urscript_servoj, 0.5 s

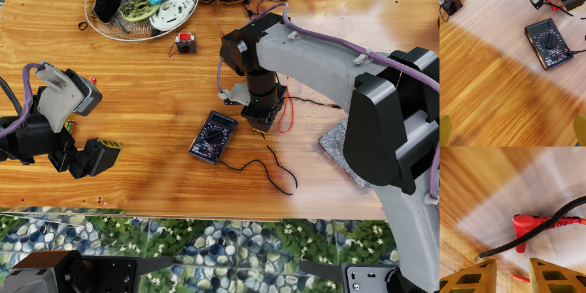R joints 36 141 119 -80 5 -24, 351 -70 20, -12 -19 -97, 87 -49 -1, 20. L joints 3 58 51 -50 30 41, 251 241 195, 50 -47 -73, -72 -69 -5, 93. Camera 62 14 572, 38 5 -93, 3 -100 -4
servoj([0.6316, 2.4648, 2.0784, -1.3985, 0.0870, -0.4207]) # right
rq_move(200) # right
servoj([0.0523, 1.0056, 0.8840, -0.8765, 0.5206, 0.7222]) # left
rq_move(0) # left

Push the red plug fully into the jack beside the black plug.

servoj([0.6254, 2.4643, 2.0709, -1.3649, 0.0863, -0.4093]) # right
rq_move(199) # right
